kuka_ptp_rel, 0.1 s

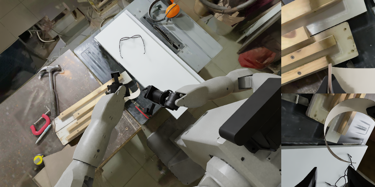R joints -12 -25 57 125 89 -40 78, 411 45 172, 65 17 -74, 67 33 66, 37. L joints 73 52 -99 -110 122 49 -49, 506 143 140, 15 -9 -99, -51 -86 0, 4. Camera 280 203 1152, 14 -13 -98, -68 -73 0

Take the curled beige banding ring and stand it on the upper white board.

R: PTP_REL {A1 -0.29, A2 0.49, A3 0.57, A4 -0.41, A5 0.91, A6 -0.10, A7 0.43}
R: GRIP(37.6)
L: PTP_REL {A1 0.17, A2 -0.10, A3 0.02, A4 0.13, A5 0.23, A6 0.16, A7 -0.04}
L: GRIP(0.0)
